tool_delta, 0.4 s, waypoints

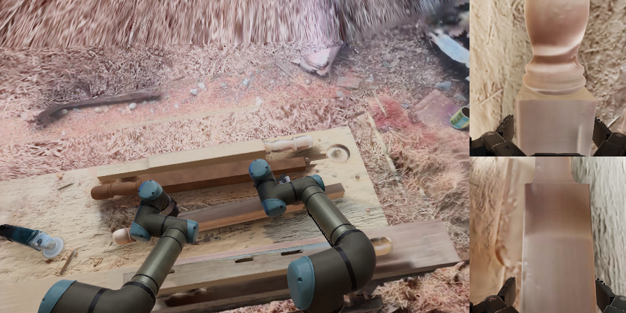R 95 1442 718, 23 97 6, 20 1 -98, 87. L -299 1443 634, 16 99 4, -21 0 98, 88. Camera 1483, -4 83 55, 100 5 0

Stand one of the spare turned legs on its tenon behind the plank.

R501502494500500500443 L499500495500500500442
